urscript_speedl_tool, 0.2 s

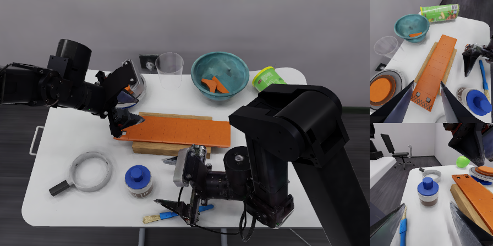R -52 649 255, -95 27 17, 18 -1 98, 87. L -117 587 403, 67 71 24, 33 0 -94, 50. Camera 708, -1 85 53, 100 1 0

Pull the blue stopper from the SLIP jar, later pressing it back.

speedl(in_tool([0.000, 0.000, 0.000, 0.00, 0.00, 0.00]), a=5) # right
rq_move(1) # right
speedl(in_tool([-0.043, 0.087, -0.040, -0.34, -0.02, 0.34]), a=5) # left
rq_move(109) # left
